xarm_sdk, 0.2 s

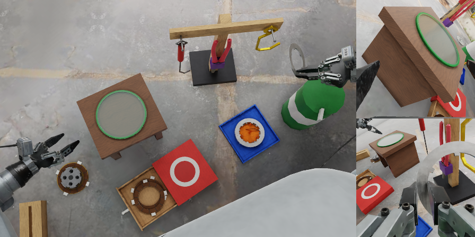R 314 -430 286, 45 81 -37, 82 -54 -19, 14. L 425 242 201, 33 -88 -35, -57 -48 66, 101. Camera 123 30 1200, 22 -10 -97, -40 -92 0
right.set_servo_cartesian([314.0, -429.6, 286.2, -153.2, -65.5, 32.1])
right.set_gripper_position(115)
left.set_servo_cartesian([425.4, 242.2, 200.6, 117.4, -41.5, 1.8])
left.set_gripper_position(843)

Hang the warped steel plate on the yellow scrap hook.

right.set_servo_cartesian([342.6, -439.2, 288.8, -145.5, -64.9, 20.4])
right.set_gripper_position(0)
left.set_servo_cartesian([425.4, 242.3, 200.6, 117.5, -41.4, 1.7])
left.set_gripper_position(850)
